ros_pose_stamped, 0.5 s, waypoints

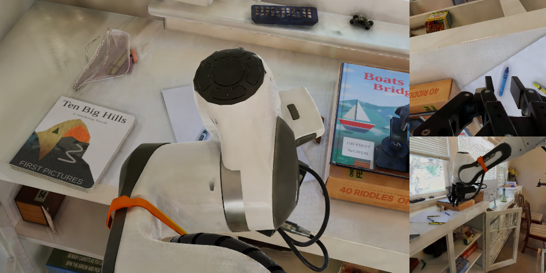R 649 65 92, 37 -9 -92, 21 98 -1, 27. Camera 137 4 761, 64 19 -75, 29 -96 0
pose: {position: {x: 0.6492, y: 0.0651, z: 0.0920}, orientation: {x: 0.104, y: 0.975, z: -0.024, w: 0.194}}
gripper: {position: 0.0274}

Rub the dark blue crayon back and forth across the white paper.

pose: {position: {x: 0.7025, y: 0.0727, z: 0.0939}, orientation: {x: 0.125, y: 0.965, z: -0.030, w: 0.230}}
gripper: {position: 0.0284}
